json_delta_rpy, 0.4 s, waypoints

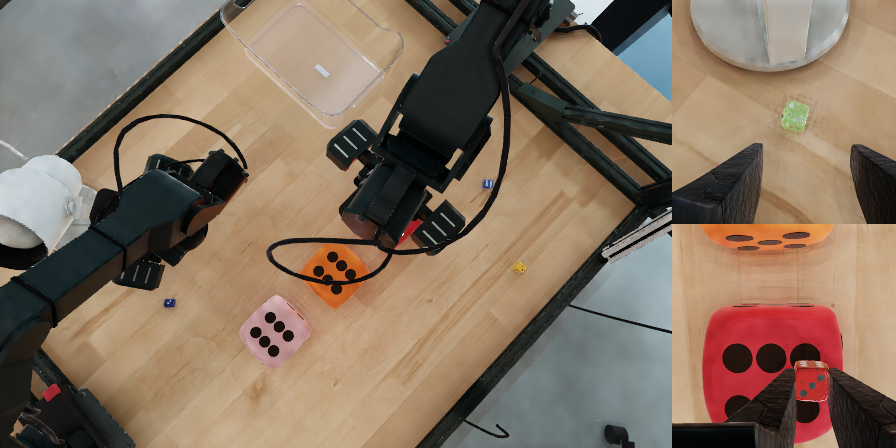R -67 -106 120, 0 18 -98, 100 -1 0, 13. L 184 163 49, 57 34 -74, 52 -86 0, 37. Camera -105 21 705, 11 -10 -99, -71 -71 0

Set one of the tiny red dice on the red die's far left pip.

{"right": {"position": {"x": -1.5, "y": 3.1, "z": -1.9}, "rotation": {"roll": -0.3, "pitch": -0.1, "yaw": 0.8}, "grip": 0.00}, "left": {"position": {"x": -0.1, "y": 0.0, "z": 0.1}, "rotation": {"roll": -0.1, "pitch": 0.0, "yaw": 0.0}, "grip": 0.45}}
